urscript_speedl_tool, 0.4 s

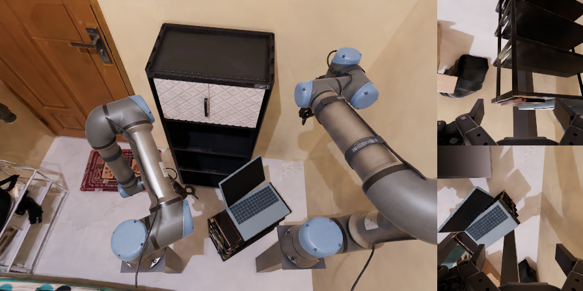R 401 794 570, 0 99 -12, 99 -2 -12, 87. L -119 1321 393, 68 55 -49, 58 0 81, 88. Camera 1870, 2 86 51, 100 -2 0

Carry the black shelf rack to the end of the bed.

speedl(in_tool([0.015, 0.053, 0.316, 0.13, -0.92, 0.32]), a=5) # right
rq_move(1) # right
speedl(in_tool([0.000, 0.000, 0.000, 0.00, 0.00, 0.00]), a=5) # left
rq_move(0) # left
